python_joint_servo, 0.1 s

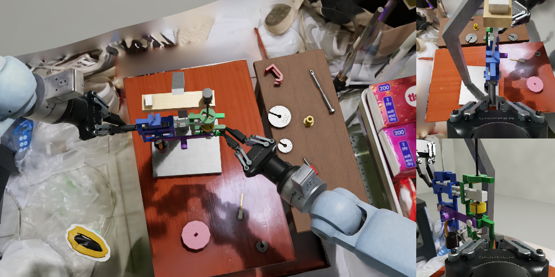R joints -50 35 -25 105 41 9 8, 471 -76 218, 75 61 -27, 64 -77 1, 10. L joints -20 -37 60 -90 -33 24 61, 482 128 285, -2 -51 -86, -100 3 1, 13. Camera 108 6 1352, 30 -4 -95, -13 -99 0
right.servo_j([-0.871, 0.613, -0.445, 1.826, 0.722, 0.165, 0.144])
right.gripper.move(0.010)
left.servo_j([-0.341, -0.638, 1.046, -1.564, -0.575, 0.415, 1.070])
left.gripper.move(0.013)

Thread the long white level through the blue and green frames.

right.gripper.move(0.024)
left.gripper.move(0.000)
